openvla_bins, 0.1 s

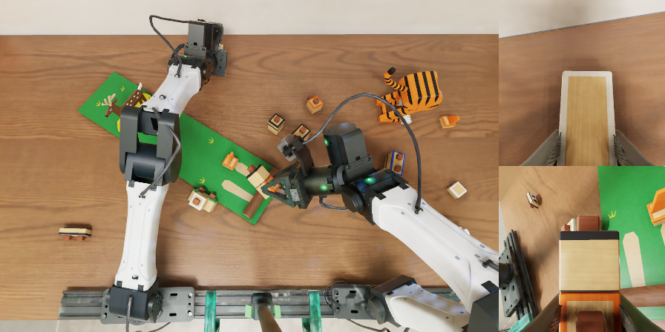R 43 42 656, -85 11 51, 43 -41 80, 31. L -102 -317 911, 12 -42 90, 98 17 -6, 31. Camera 784, 0 -33 -95

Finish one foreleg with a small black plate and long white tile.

124 128 130 114 132 129 0 128 135 120 118 137 126 0
